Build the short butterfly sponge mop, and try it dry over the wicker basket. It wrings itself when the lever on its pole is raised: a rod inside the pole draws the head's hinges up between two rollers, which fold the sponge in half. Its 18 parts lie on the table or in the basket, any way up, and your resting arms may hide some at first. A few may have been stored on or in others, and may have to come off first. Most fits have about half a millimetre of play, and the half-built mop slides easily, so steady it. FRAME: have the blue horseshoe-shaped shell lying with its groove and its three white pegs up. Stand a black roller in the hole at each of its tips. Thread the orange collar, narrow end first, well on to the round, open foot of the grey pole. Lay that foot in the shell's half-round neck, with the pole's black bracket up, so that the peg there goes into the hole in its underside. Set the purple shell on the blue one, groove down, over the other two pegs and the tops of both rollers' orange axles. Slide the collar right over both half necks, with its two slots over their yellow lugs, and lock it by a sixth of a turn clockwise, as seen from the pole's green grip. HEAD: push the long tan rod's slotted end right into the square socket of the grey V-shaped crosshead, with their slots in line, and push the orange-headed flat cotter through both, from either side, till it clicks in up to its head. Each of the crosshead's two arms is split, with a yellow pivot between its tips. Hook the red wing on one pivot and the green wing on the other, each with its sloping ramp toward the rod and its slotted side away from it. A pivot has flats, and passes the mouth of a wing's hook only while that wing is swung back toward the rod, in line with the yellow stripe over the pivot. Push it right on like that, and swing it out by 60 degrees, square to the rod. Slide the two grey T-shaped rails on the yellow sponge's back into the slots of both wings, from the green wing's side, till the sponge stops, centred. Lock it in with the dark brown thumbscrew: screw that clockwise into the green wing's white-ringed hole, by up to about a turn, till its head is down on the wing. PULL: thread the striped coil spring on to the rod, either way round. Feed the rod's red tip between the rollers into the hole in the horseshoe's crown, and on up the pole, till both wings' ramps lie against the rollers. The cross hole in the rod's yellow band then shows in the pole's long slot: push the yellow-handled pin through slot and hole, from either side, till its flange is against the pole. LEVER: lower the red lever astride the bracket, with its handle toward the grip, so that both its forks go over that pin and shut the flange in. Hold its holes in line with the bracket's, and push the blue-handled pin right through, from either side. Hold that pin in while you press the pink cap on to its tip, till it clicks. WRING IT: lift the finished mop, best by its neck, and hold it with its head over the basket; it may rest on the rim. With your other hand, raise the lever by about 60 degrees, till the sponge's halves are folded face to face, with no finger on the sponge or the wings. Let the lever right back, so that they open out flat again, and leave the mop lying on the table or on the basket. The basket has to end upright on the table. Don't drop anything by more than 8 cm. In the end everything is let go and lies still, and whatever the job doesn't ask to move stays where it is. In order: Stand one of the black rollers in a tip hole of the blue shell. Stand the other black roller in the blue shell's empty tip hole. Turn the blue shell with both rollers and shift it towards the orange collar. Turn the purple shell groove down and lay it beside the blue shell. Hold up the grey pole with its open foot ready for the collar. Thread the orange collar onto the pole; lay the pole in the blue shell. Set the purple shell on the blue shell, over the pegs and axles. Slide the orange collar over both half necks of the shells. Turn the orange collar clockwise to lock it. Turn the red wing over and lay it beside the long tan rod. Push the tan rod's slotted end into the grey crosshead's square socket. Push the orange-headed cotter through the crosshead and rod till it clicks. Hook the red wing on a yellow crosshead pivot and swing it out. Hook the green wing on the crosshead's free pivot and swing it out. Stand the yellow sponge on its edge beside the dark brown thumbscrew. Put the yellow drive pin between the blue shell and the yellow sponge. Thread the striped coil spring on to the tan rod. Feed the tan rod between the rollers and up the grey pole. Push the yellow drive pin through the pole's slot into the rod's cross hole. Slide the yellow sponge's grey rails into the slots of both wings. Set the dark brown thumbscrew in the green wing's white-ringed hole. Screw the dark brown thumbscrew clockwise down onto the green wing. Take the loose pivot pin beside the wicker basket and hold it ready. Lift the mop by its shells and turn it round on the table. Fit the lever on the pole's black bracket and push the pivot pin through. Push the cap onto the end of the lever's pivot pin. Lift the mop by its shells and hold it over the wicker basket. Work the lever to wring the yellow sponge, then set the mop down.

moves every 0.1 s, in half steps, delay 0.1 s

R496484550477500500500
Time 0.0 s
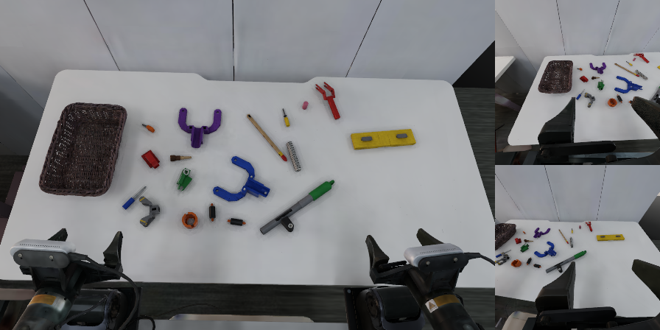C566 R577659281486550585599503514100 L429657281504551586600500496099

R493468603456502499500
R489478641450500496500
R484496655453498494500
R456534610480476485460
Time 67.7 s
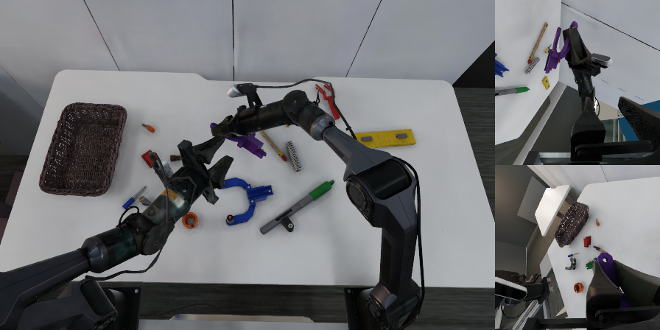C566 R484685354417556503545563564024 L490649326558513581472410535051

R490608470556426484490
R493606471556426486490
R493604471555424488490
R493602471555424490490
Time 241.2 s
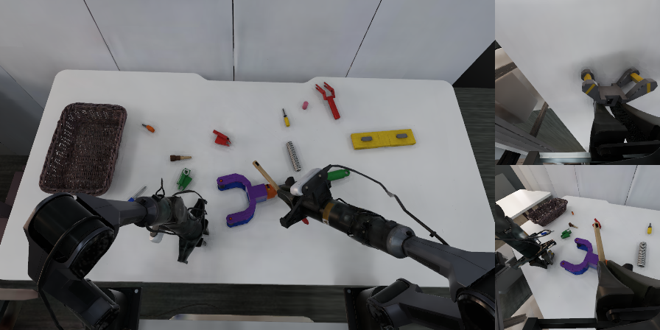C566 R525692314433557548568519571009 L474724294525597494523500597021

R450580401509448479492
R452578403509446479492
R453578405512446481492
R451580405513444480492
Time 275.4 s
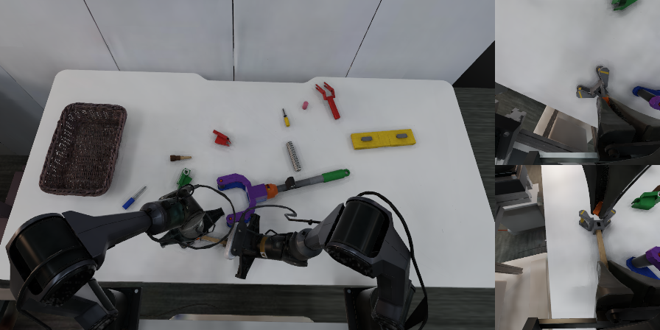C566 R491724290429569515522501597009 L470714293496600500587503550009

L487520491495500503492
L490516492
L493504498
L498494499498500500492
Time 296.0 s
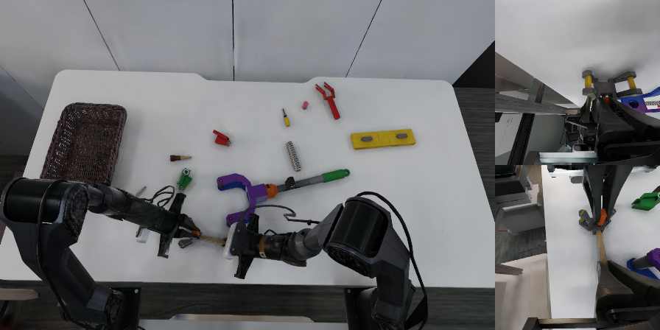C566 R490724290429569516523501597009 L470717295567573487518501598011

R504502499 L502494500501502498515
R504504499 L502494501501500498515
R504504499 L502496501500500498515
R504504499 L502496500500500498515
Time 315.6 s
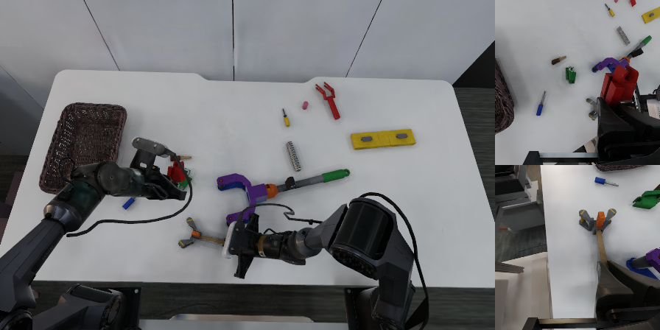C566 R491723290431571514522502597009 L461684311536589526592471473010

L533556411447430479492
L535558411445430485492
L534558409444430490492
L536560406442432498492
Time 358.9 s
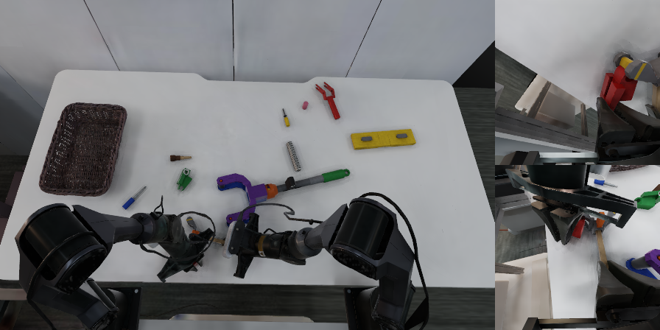C566 R490723291431571515523502597009 L471723275520596480571500571010

L493502506
L493502504
L493502504
L493502504
L495502503
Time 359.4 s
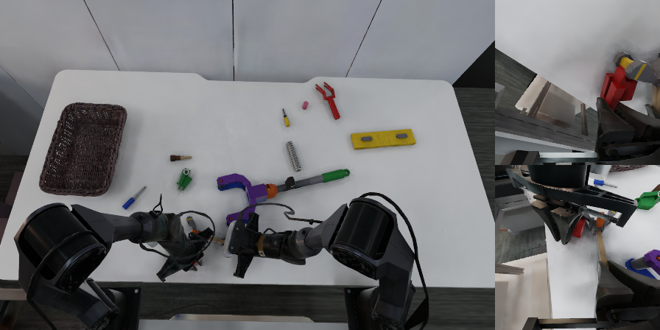C566 R490723291431571515523502597009 L471723275520596479571501571010

L494502501
L496502501
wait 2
R499502496
R499502494
R496504493
R496506491
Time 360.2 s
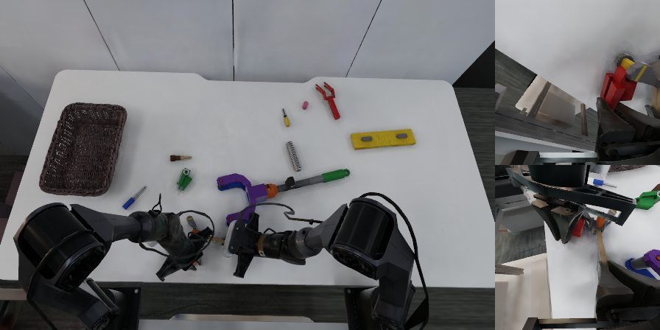C566 R490723291431571515524502597009 L471723276520596479571501571010

R496506491
R496506491
R496506493 L499500504
R498504492 L499500504
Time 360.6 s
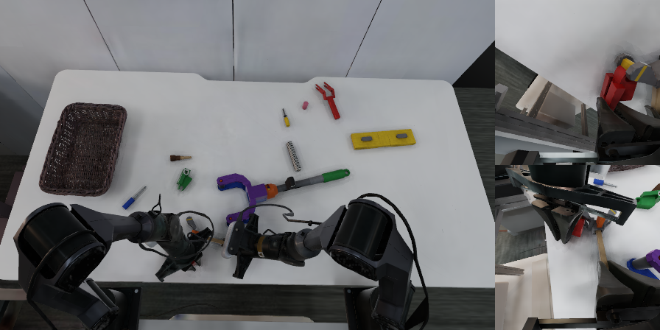C566 R490723290431571516524502597009 L470723275520596479571501571010

R499504494 L499500504
R498504492 L497500505
R499504494 L497500505
R499504494 L500500506
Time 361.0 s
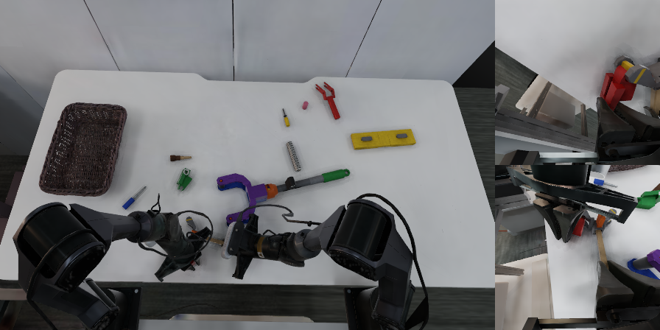C566 R490723290431571515524502597009 L470724276519596479570502572010

L503498505
L503498503
L503498503
L505498505
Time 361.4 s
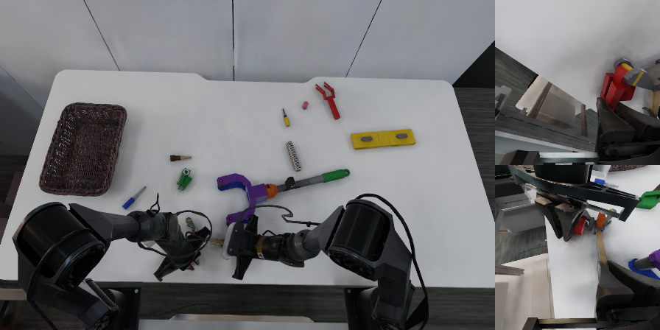C566 R490724290431570515524502597009 L469724276519596479570502572010

L505498505
L505498503
L505498503
L505498503
L503498503
L503498503
L503500503
L503500503
L503500505
L503500503
L503500503
L503500503
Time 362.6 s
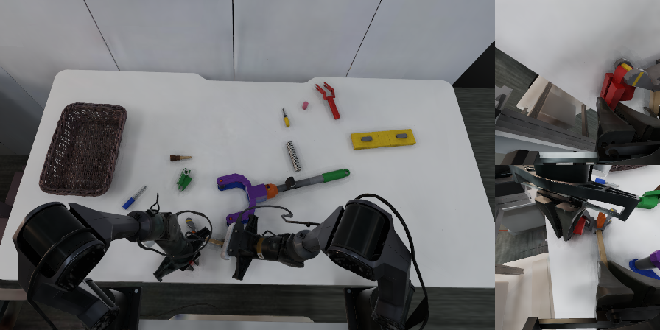C566 R490724290431571515524502597009 L469724276519596478570502571010

L503500503
L501498506
R500500498 L501498506
R501502496 L500500506
R500502494 L500500508
R500502494 L500500508
R500502494 L498500509
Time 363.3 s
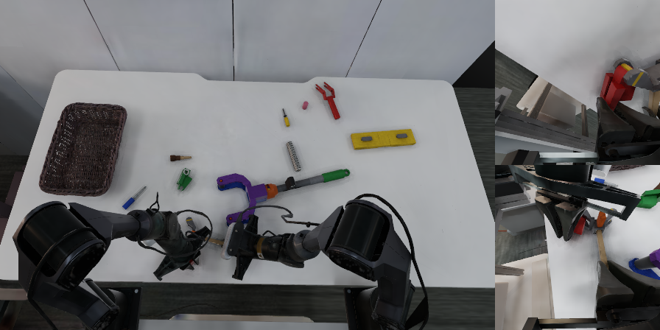C566 R490724290431571516525502597009 L469724276519596478570502571010

R499500494 L498500507
R499500494 L500500506
R499500494 L499500504
R499500494 L499500504
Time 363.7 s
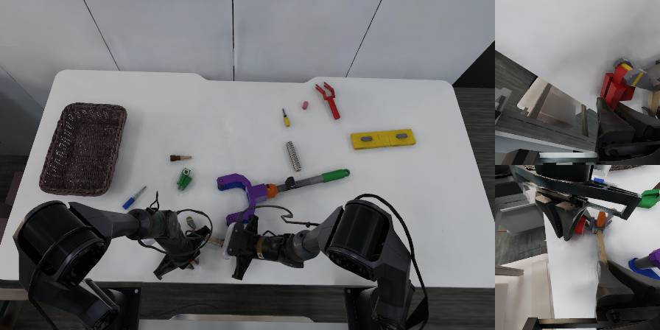C566 R490724290431571516525502597009 L469724276519596478571502571010

R499500494 L499500504
R499500496 L499500504
R499500496 L499500504
R499500496 L499500504
L499500504
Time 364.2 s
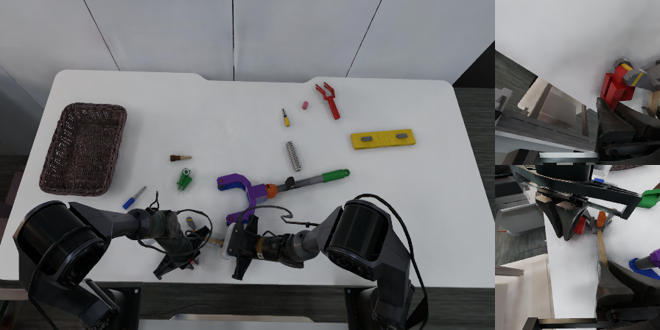C566 R490724290431570516525502597009 L469724276519596478571502571010

L499500504
L501500504
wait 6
L499500504
L497500505
L498500507
L496500507
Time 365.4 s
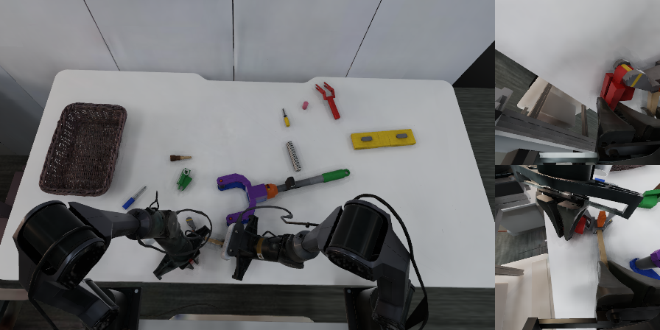C566 R490724290431570516525502597009 L469724277519596478570502571010

L496500507
L496500507
L497500505
L497500505
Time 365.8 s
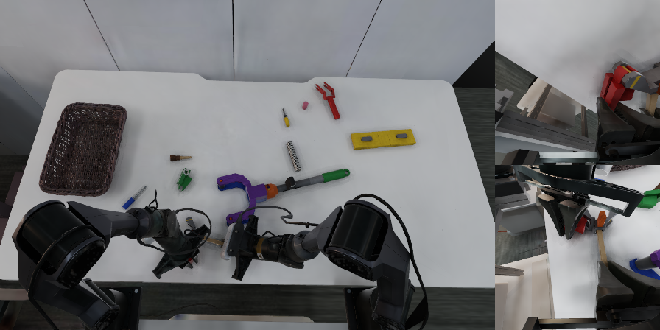C566 R490724290431570516525502597009 L468724277519596478570502571010

L497500503
L499500502
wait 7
L491500498500516500492
L484500494500532500492
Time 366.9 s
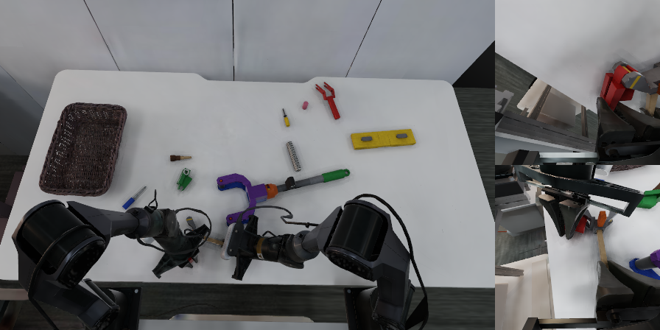C566 R490724290431570516525502597009 L468724277519596478571502570010

R500498500 L479500491500544500492
L479500489500548500492
R503498503 L480502487500548500492
R503496505 L481502484500548500492
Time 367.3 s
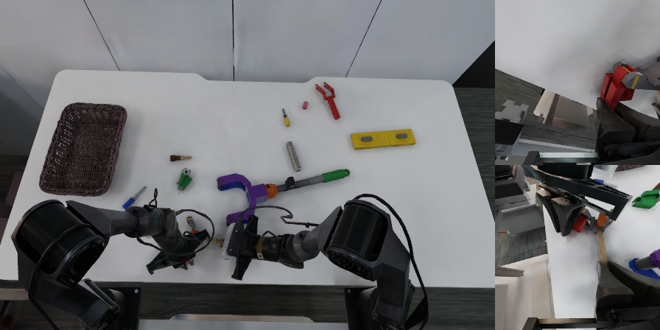C566 R490724290430570516525503597009 L465723276514596475585501553010

R502494508 L481502484500548498492
R502492510 L483502482498550499492
R502492510 L481502482496552499492
R502492510 L481502484496550501492
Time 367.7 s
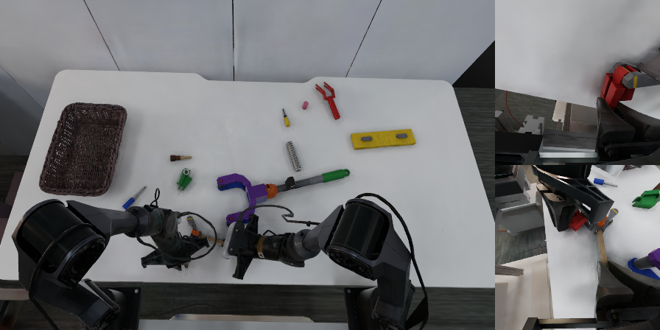C566 R490724290431570515524502597009 L462724275509596473596499530010

R501492510 L479500489496550501492
R501492510 L477500491497548503492
R501492510 L485500491496534501492
R501492510 L488500493496530501492
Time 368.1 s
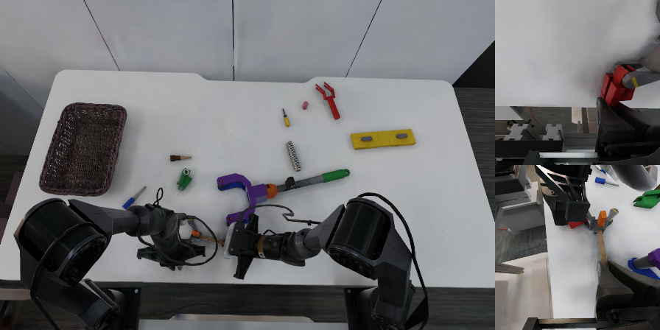C566 R490724290431571515523502597009 L458724274502596472600499503010

R500494508 L486500493495530503492
R500494506 L485500491495528503492
R498496507 L484500494495530503492
R497496505 L482500492495532503492
